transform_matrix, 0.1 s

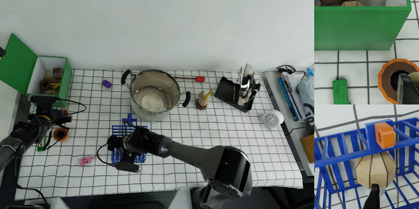R 205 3 90, 16 21 -96, 19 95 24, 74. L 358 252 99, 64 -6 -77, -10 -99 0, 23. Camera -1 12 864, 44 -19 -88, -10 -98 16
right matrix: -0.969 0.185 0.164 0.205 0.217 0.954 0.207 0.003 -0.118 0.236 -0.965 0.090; gripper: 0.074
left matrix: 0.764 -0.100 0.638 0.358 -0.078 -0.995 -0.063 0.252 0.641 -0.002 -0.768 0.099; gripper: 0.023

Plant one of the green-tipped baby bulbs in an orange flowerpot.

right matrix: -0.946 0.236 0.220 0.215 0.292 0.918 0.270 0.006 -0.138 0.320 -0.938 0.134; gripper: 0.075
left matrix: 0.763 -0.097 0.639 0.367 -0.073 -0.995 -0.064 0.252 0.642 0.002 -0.767 0.092; gripper: 0.000
